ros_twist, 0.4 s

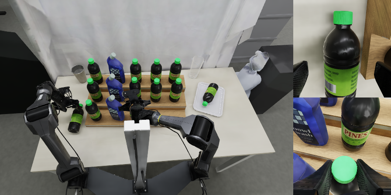R 330 16 212, 73 11 -67, 17 -99 2, 31. L 373 396 98, 0 -20 -98, -8 -98 20, 87. Camera -159 -22 976, 56 -4 -83, -6 -100 0

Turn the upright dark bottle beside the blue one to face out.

right_twist: {linear: {x: -0.007, y: 0.009, z: 0.008}, angular: {x: 0.00, y: -0.02, z: 0.73}}
right_gripper: {position: 0.002}
left_twist: {linear: {x: 0.000, y: 0.000, z: 0.000}, angular: {x: 0.00, y: 0.00, z: 0.00}}
left_gripper: {position: 0.088}
